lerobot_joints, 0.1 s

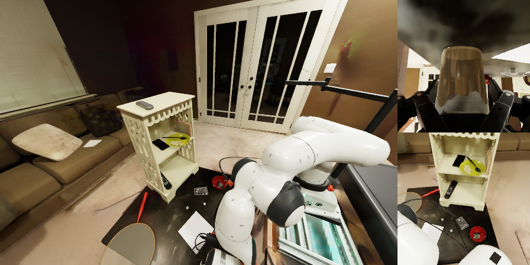R joints 50 91 6 -77 -48 106 -5, 305 206 52, 12 -87 -48, 99 14 0, 79. Camera 255 553 967, 40 -76 -51, -90 -44 -4
{"j1.pos": 49.7, "j2.pos": 91.3, "j3.pos": 6.0, "j4.pos": -77.0, "j5.pos": -47.8, "j6.pos": 106.1, "j7.pos": -4.7, "grip.pos": 91}

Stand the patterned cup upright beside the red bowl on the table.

{"j1.pos": 49.0, "j2.pos": 89.4, "j3.pos": 5.9, "j4.pos": -80.2, "j5.pos": -48.2, "j6.pos": 108.4, "j7.pos": -3.5, "grip.pos": 91}
